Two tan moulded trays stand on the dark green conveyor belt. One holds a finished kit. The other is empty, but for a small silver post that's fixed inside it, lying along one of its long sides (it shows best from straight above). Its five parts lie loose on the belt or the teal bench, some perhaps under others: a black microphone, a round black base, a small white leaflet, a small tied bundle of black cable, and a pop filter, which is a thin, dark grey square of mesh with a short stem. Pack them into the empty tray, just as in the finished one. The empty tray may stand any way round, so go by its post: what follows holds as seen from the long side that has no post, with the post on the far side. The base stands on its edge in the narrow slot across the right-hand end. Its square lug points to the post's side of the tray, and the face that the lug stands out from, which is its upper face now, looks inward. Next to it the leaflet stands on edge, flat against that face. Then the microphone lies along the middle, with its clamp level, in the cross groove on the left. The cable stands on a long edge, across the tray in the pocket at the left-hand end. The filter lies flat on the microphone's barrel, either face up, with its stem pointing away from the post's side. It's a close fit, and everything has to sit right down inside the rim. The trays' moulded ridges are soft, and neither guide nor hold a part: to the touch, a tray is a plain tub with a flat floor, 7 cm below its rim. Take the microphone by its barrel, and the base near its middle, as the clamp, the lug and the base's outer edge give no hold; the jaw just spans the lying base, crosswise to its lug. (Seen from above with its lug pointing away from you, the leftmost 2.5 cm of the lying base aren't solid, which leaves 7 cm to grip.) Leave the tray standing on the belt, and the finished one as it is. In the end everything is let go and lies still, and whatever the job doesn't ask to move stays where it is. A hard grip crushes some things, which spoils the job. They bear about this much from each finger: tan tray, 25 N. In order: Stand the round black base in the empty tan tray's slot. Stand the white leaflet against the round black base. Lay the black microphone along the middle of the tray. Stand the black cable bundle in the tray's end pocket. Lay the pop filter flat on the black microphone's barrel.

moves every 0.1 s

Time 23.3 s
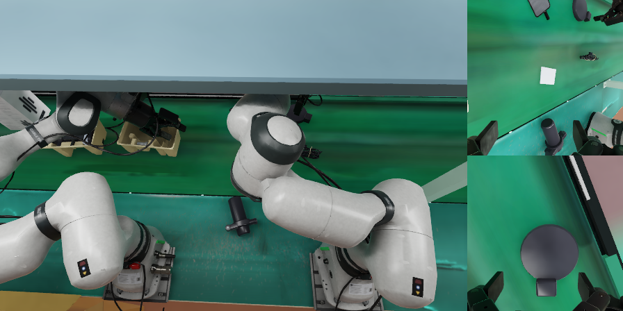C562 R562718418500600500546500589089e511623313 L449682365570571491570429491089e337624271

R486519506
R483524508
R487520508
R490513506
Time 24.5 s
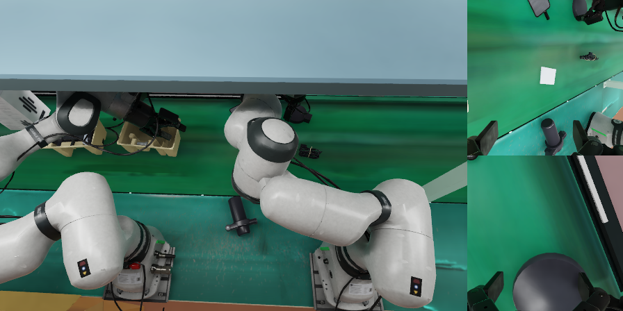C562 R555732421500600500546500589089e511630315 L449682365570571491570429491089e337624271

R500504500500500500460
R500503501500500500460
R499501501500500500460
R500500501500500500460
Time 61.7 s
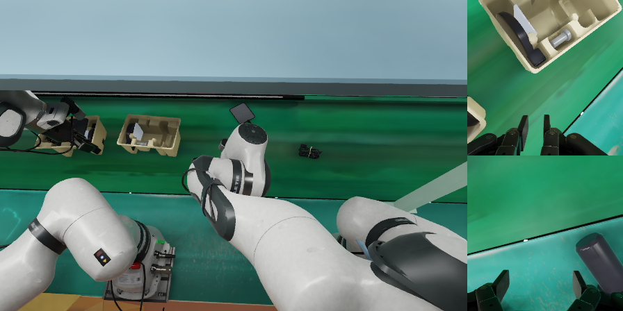C562 R479708322471596495590525465079e543578239 L371699361535594498569473433023e347624243

R517503485505491495500
R516502485505491495500
R516502486506490496500
R516502487506490495500
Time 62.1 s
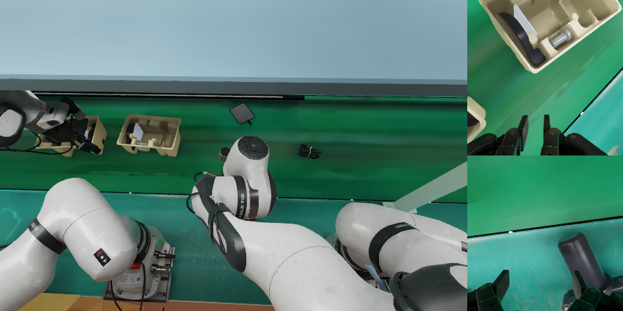C562 R485709316477597499596522480079e548580231 L371699361535594498569473433023e347624243

R515503487506491495500
R514502488506491495500
R513502488506490495500
R513502488506490495500
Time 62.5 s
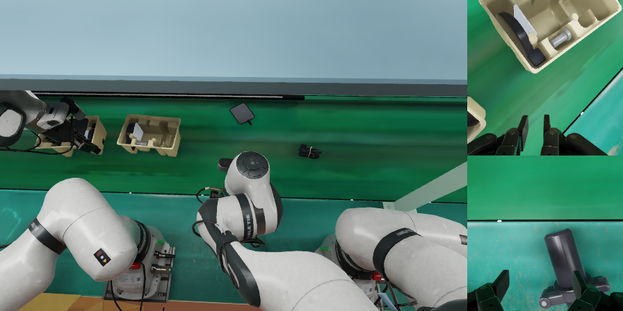C562 R490710311484599505599516496079e554582224 L371699361535594498569473433023e347624243

R512502489506491495500
R513502490506491495500
R512502491506491494500
R507502495504494496500
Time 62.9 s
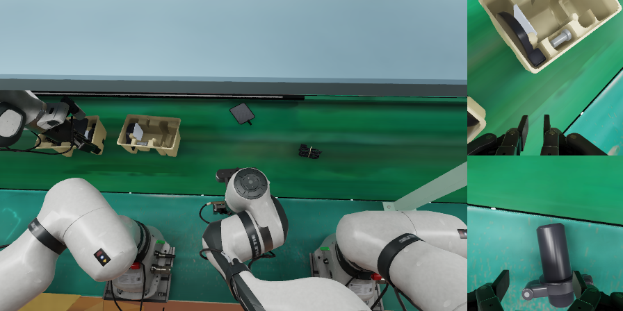C562 R493711307489599511599509510079e561585218 L371699361535594498569473433023e347624243

R506502496504495497500
R507502496504494497500
R508501494505494496500
R506501495503497498500
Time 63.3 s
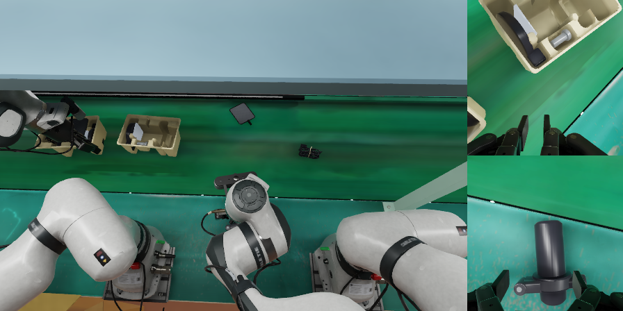C562 R495711306492598516598505518079e564587215 L371699361535594498569473433023e347624243

R506501497502497498500
R507502497503495497500e507508491
R507502495504494496500e511511488
R505501495503496497500
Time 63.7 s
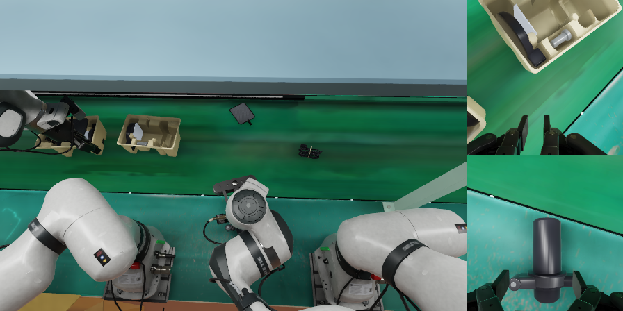C562 R497711304494598520597501525079e567590212 L371699361535594498569473433023e347624243

R504501498
R502500501
R502501501
hold
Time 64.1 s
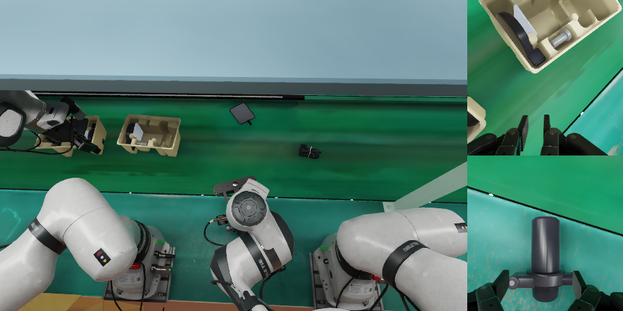C562 R497711304494598520597500525079e568591211 L371699361535594498569473433023e347624243

hold
hold
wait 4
R499511507
R497519512500499500500
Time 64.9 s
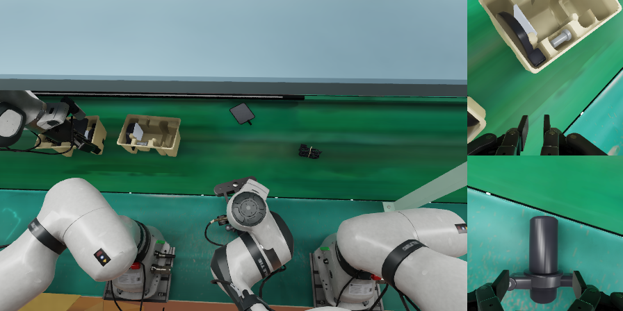C562 R498714305495598520597499526079e565591212 L371699361535594498569473433023e347624243

R495522514
R494517509
R497514503
R499513501
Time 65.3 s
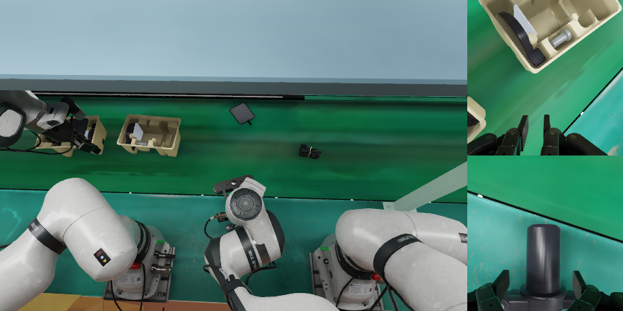C562 R497721308495598520597500526079e555591215 L371699361535594498569473433023e347624243

R499510502
R498508503
R498507502
R498507502
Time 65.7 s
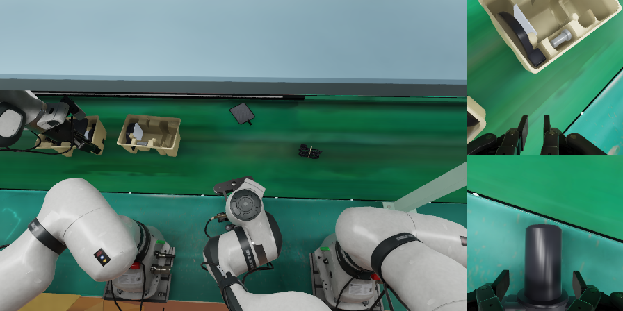C562 R497724309495598520597500526079e551592216 L371699361535594498569473433023e347624243

R499506502
R498506502
R499504502501500501460
R499503501501500500460
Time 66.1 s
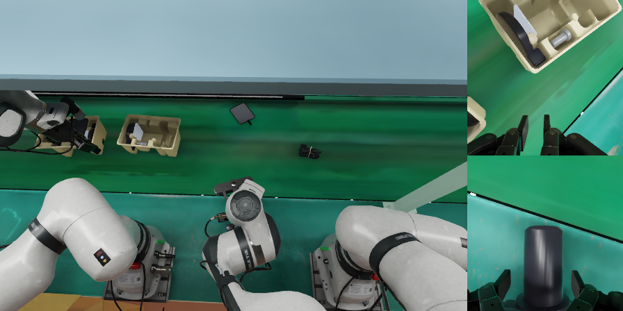C562 R496726309495598520597500526071e549594216 L371699361535594498569473433023e347624243

R499501501500500500460
R499500500500500500460
R499500501500500500460
R499500500500500500460
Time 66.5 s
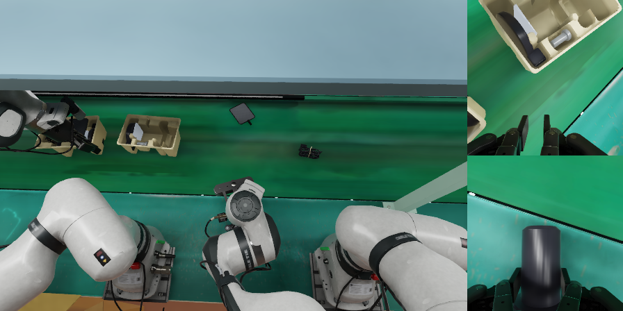C562 R496726309495598520597500526052e549594216 L371699361535594498569473433023e347624243

R499500500500500500460
R488482511500496501460
R477465522501493501490
R472463527500493502490
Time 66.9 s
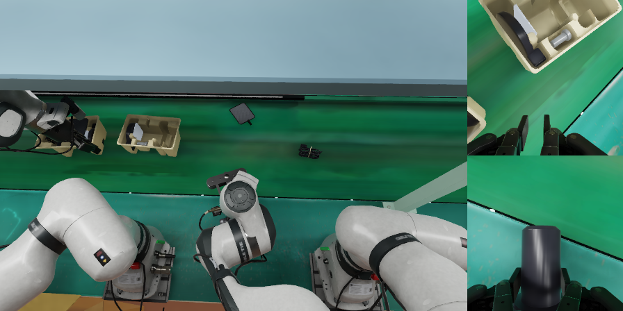C562 R490718315492597521595501532052e549593217 L371699361535594498569473433023e347624243

R478477522499494501490
R480486521500494500490
R487490514500496500490
R485490514500496501490
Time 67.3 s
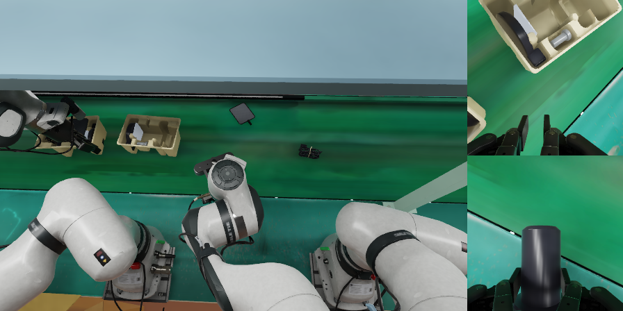C562 R483712322490597520592501539052e543591222 L371699361535594498569473433023e347624243

R483489518501494501490
R477485522501494501490
R477486525500494500490
R477488522500493500490
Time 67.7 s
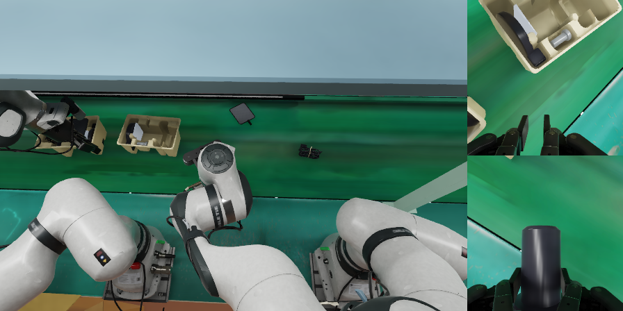C562 R474707331487597520588501548051e537591227 L371699361535594498569473433023e347624243

R479490518500494501490
R480491519500494501490
R479490522500493500490
R480491518500494500490
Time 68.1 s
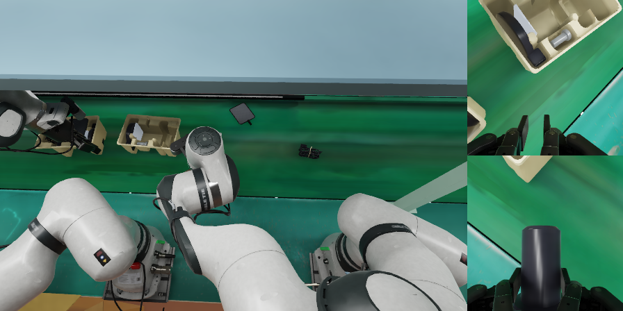C562 R465703339485597520583502556051e531591234 L371699361535594498569473433023e347624243

R480492518499494500490
R479491519500493501490
R482492515500495501490
R483493518500495500490
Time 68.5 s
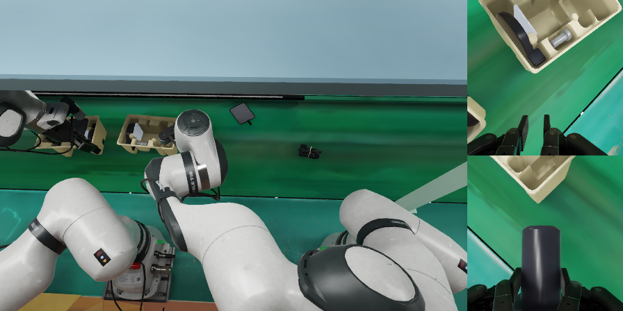C562 R458700346483597518578502562051e526591241 L371699361535594498569473433023e347624243

R481494518501493500490
R473491523501492500490
R476492525500492500490
R478493522500493499490
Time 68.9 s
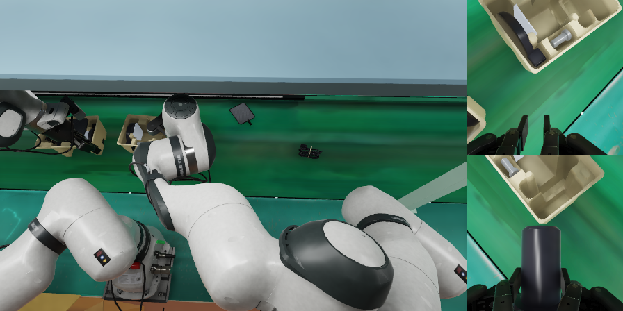C562 R449697355481597517571501571051e520593249 L371699361535594498569473433023e347624243

R477494520500493500490
R475495521500491499490
R473495524500490499490
R473495525500490499490
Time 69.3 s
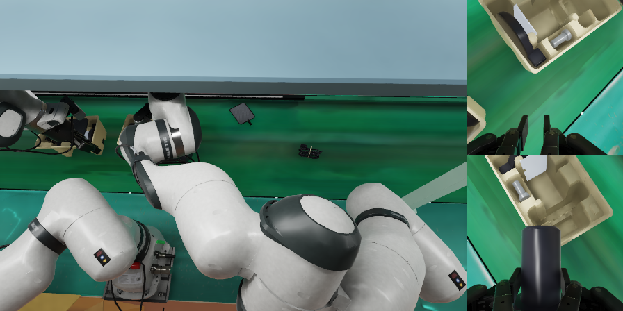C562 R439695364480597515561500580051e515596258 L371699361535594498569473433023e347624243

R473497524500490499490
R473498523499489499490
R478499519499491499490
R477499520499490498490
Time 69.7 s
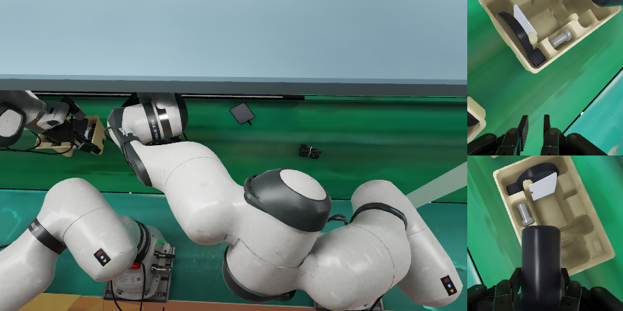C562 R429694372480597511548500588051e510601270 L371699361535594498569473433023e347624243

R475501520500487498490
R480501514499491499490
R485502514499492499490
R484500511500489499490
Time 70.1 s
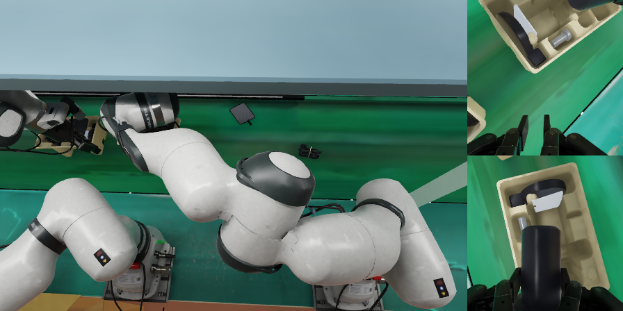C562 R422695378480598508534500594051e507607280 L371699361535594498569473433023e347624243

R481501511500491499490
R487503513499492500490
R491501509499492500490
R489499506500493500490
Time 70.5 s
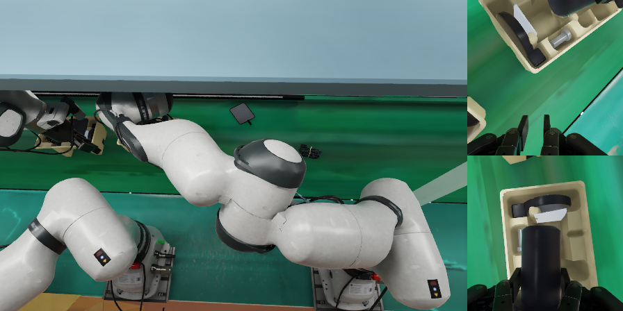C562 R416697382480598505523500597051e506612288 L371699361535594498569473433023e347624243

R491501505500495500490
R493502505500496500490
R496499503500497500490
R496498503500496500490
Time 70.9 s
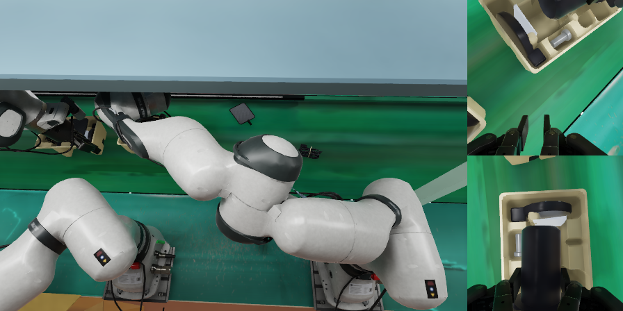C562 R414698384480598504517500599051e506614292 L371699361535594498569473433023e347624243

R494499503500495500490
R494501505500495501490
R496500505500497501490
R498498501
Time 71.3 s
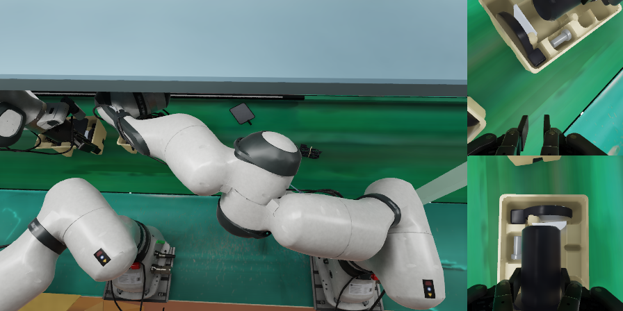C562 R413698385480598503512500599051e506616295 L371699361535594498569473433023e347624243

R498497499
R499498499
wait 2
R501500500
R503502500
R503505500
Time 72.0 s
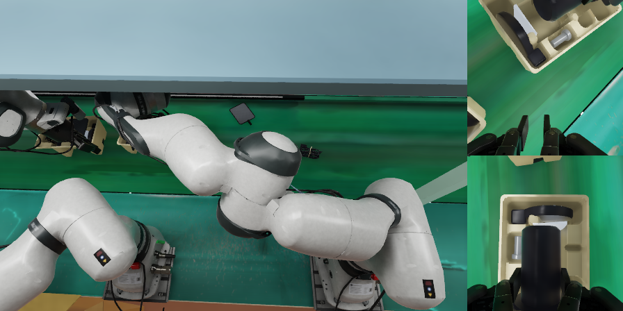C562 R413699385480598503512500599051e506616295 L371699361535594498569473433023e347624243

R501507500
R500508500
R500509501
R500508501
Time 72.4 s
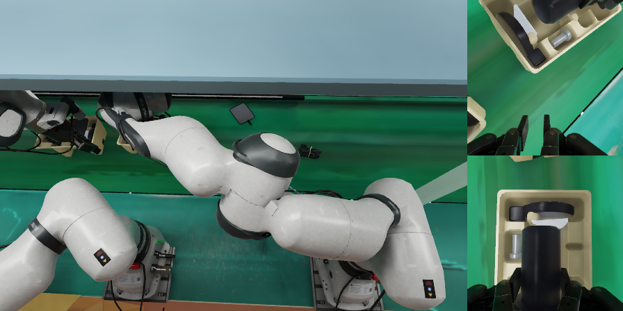C562 R414702385480598503512500599051e506617295 L371699361535594498569473433023e347624243

R499507500
R499507500
R500508501
R500508501
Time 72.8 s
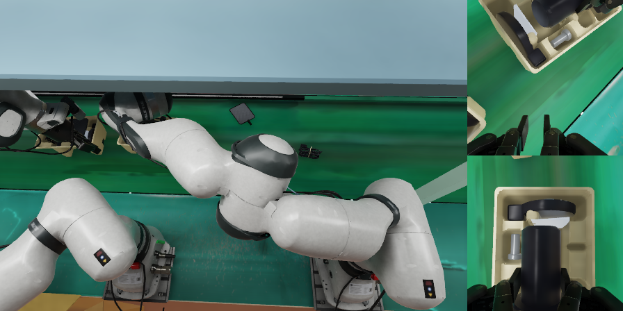C562 R414704385480598503512500599051e505618295 L371699361535594498569473433023e347624243

R500508501
R499508500
R499508501
R500506501
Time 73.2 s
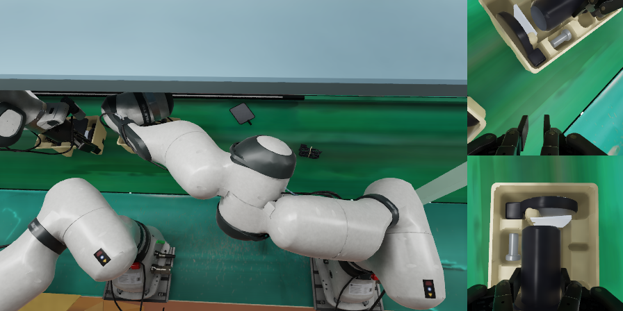C562 R414707385480598503512500599051e505619295 L371699361535594498569473433023e347624243

R500506501
R499506500
R499508500
R500509501
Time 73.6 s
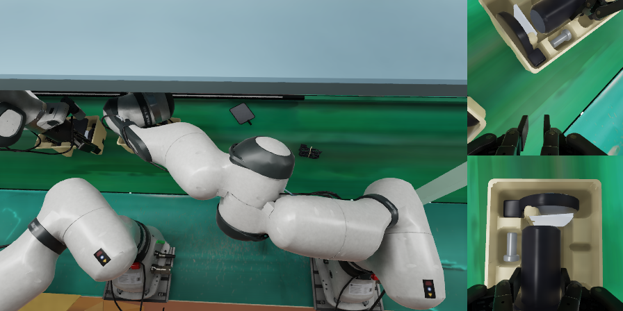C562 R414710385480598503512500599051e505620295 L371699361535594498569473433023e347624243

R500508501
R500508501
R499507501
R499508501
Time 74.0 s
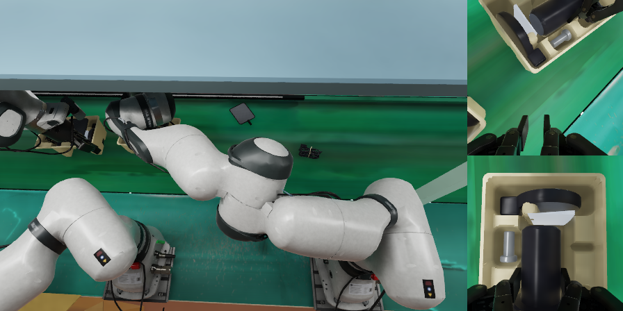C562 R414713385480598503512500599051e504622295 L371699361535594498569473433023e347624243

R499508501
R499508501
R499508501
R499507501
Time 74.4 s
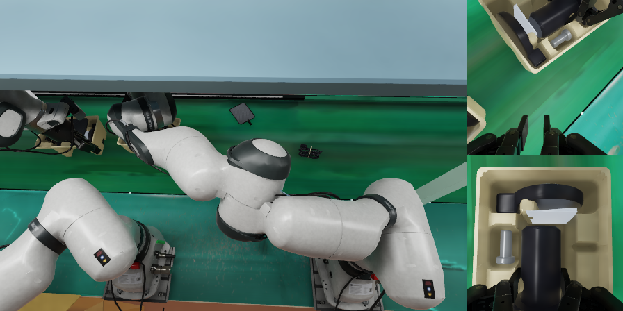C562 R414716385480598503512500599051e504623295 L371699361535594498569473433023e347624243

R500506501
R500505501
R499506501
R499504501
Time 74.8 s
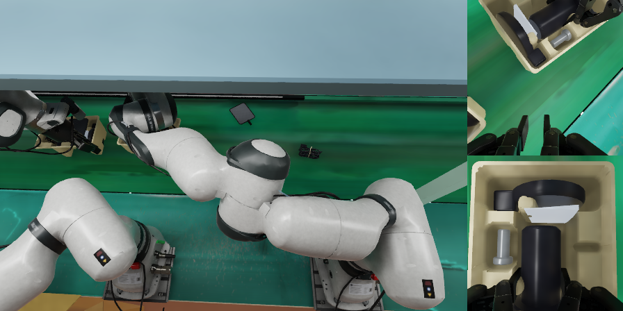C562 R414718385480598503512500599051e504624295 L371699361535594498569473433023e347624243

R499502501
hold
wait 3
R496500500
R492500501
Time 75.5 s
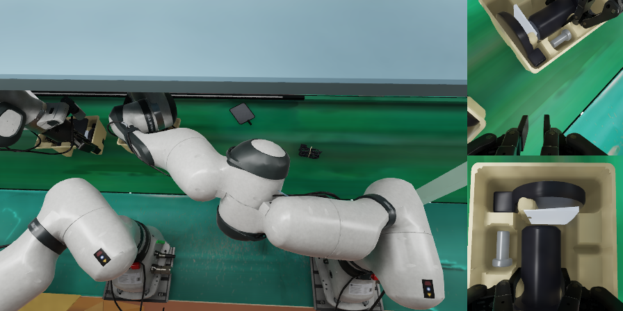C562 R413718385479598503512500599051e504625296 L371699361535594498569473433023e347624243

R489501502
R490502502
R491501502
R491500501
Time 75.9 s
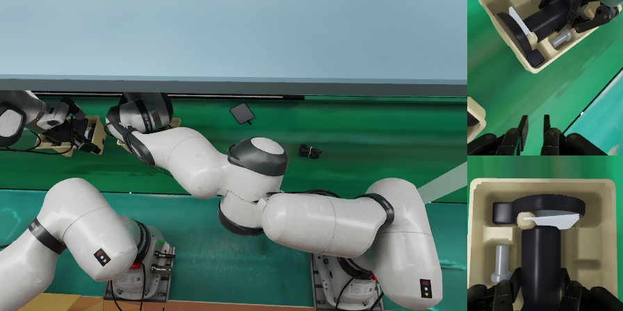C562 R409718386479598503512500599051e504628299 L371699361535594498569473433023e347624243

R494500501
R498501501
R501501500500499499514
R500500500500499499513
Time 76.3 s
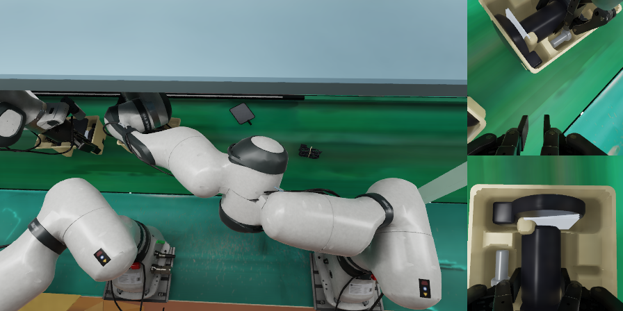C562 R408718386479598502511500599054e505629300 L371699361535594498569473433023e347624243

R500494500500500499514
R501489500500501500507
R502480499
R502473498
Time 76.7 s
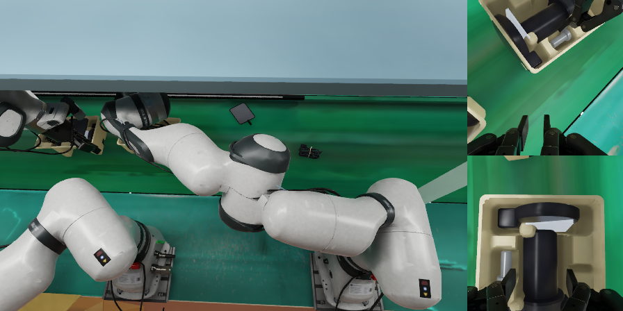C562 R408711386478598503512500599065e505626300 L371699361535594498569473433023e347624243

R502467498
R502466499
R517477498499502497525
R531488496498505496525
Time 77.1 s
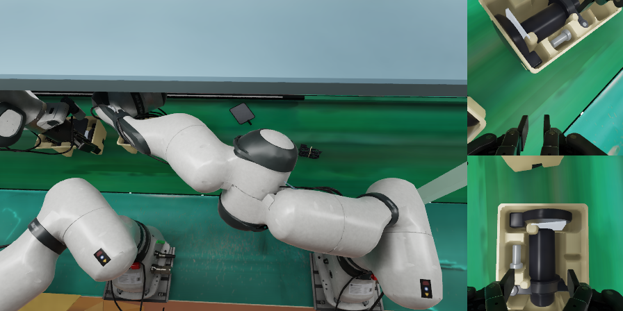C562 R411699386480598502514501599072e506619298 L371699361535594498569473433023e347624243

R539494496498506497522
R523495496499503498513
R523499496499503498500
R530504497499505497500
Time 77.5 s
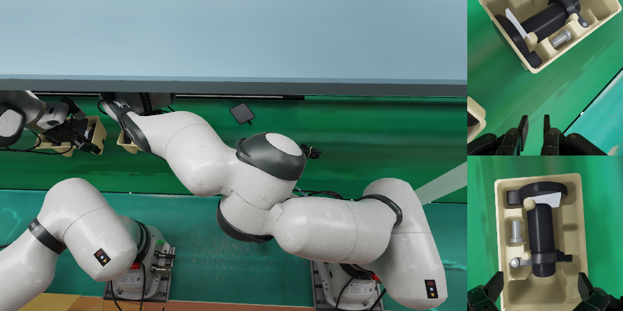C562 R422698385483599501521503598089e507612292 L371699361535594498569473433023e347624243

R540504496498506497500
R527499495499503498500
R526501496499504498500
R532505498499505497500
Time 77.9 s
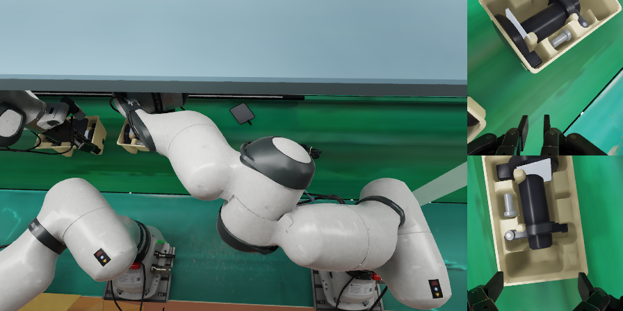C562 R435698384486599499528504596089e508607286 L371699361535594498569473433023e347624243

R540505496498506497500e501492483
R527502496499504498500e501495487
R525502495499504498500
R530505496499505497500
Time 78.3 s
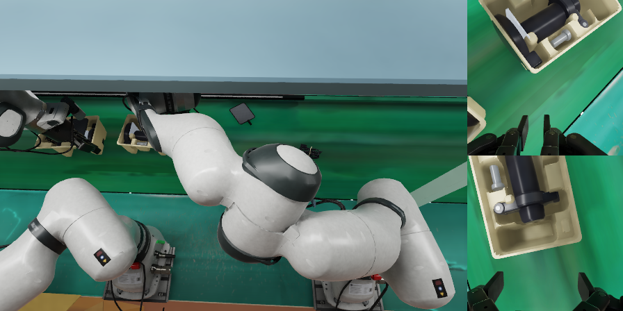C562 R447699383490599498535505593089e509604282 L371699361535594498569473433023e347624243

R539504497498507497500
R526502497499504498500
R525503496500504498500
R531505496500506497500
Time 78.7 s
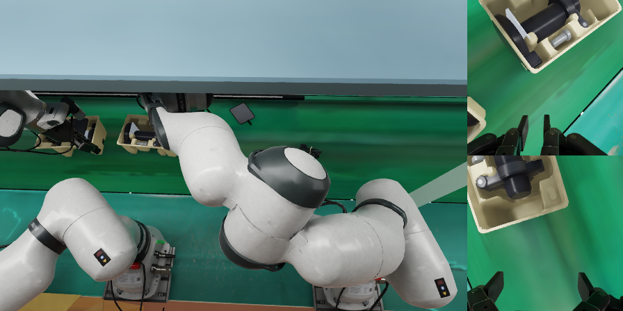C562 R459701383493600497543506590089e510601279 L371699361535594498569473433023e347624243

R540505495499507497500
R525502496499504498500
R523502497499504498500
R529504497499505497500
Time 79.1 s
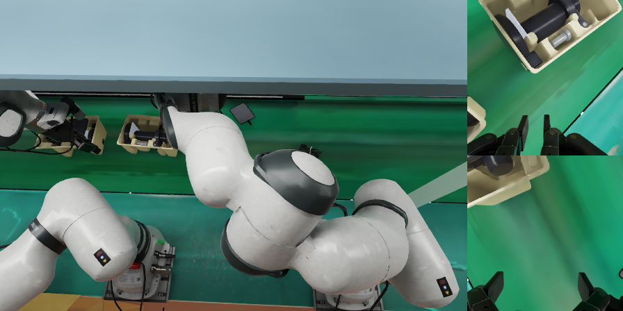C562 R471702382495600496550506586089e511598276 L371699361535594498569473433023e347624243

R537505496499506497500e500500490
R535504495499506497500e500499489
R534504494499507497500
R531505496500506497500
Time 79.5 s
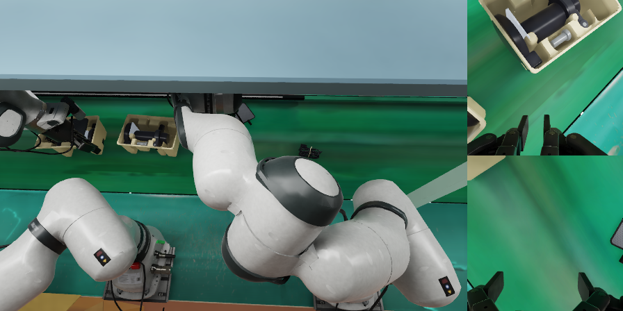C562 R486704380499600494559505581089e512598274 L371699361535594498569473433023e347624243

R531503497500506498500
R532504495500507498500
R528504495499506498500
R527503496500506498500
